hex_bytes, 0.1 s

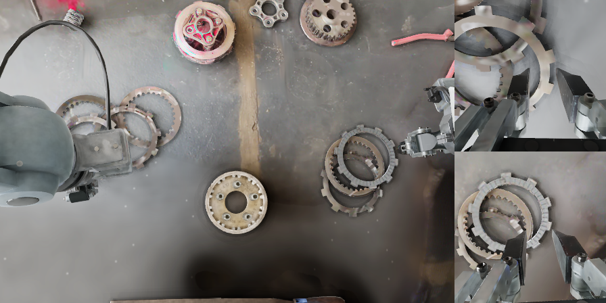R 360 617 91, 0 100 1, 99 -1 13, 27. L -159 683 50, 0 100 1, 18 1 -98, 26. Camera 699, 10 99 13, 100 -10 0

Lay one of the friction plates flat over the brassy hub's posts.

800800800800800800C017FD7FF80D800800800C0E
